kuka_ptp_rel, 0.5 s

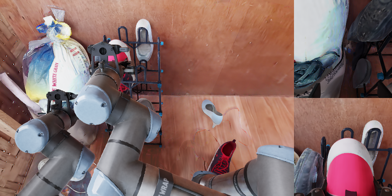R joints -16 -78 -89 -76 31 56, 471 116 597, 89 0 -45, 1 -100 3, 63. L joints -29 -43 -120 -81 54 51, 377 283 413, 68 1 -73, 1 -100 0, 88. Camera -3 0 1065, 56 1 -83, 3 -100 0

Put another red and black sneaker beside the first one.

R: PTP_REL {A1 -3.58, A2 -1.79, A3 4.58, A4 3.88, A5 1.63, A6 -6.86}
R: GRIP(22.9)
